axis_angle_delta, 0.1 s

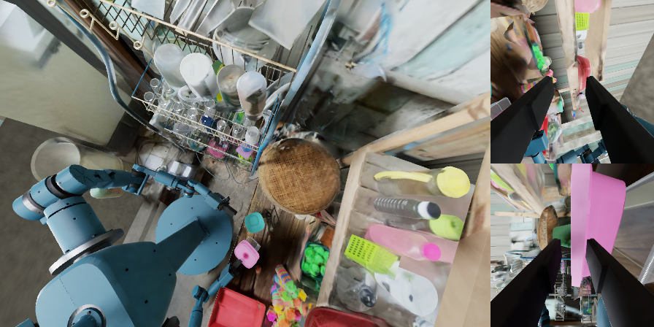R 190 -313 104, 99 14 -1, -1 -1 -100, 27. L 366 -35 338, 32 -93 20, -21 14 97, 36. Camera 495 24 1256, 9 12 -99, 80 -60 0

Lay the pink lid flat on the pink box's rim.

right position: -1.2 0.1 0.0; rotation: -0.07 0.75 0.65 0.7; gripper: 2.8
left rotation: 0.89 0.00 0.46 0.1; gripper: 3.6
